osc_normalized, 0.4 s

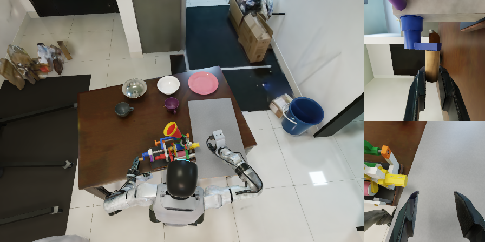R 332 -166 160, 72 30 -62, 38 -93 -1, 50. L 234 259 83, 99 -11 -1, -1 2 -100, 16. Camera -181 -16 1235, 51 3 -86, 7 -100 0

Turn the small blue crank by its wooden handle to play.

[0.000, 0.000, 0.000, 0.000, 0.000, 0.000, -0.25, -0.003, 0.002, 0.001, -0.010, 0.003, 0.000, 0.21]
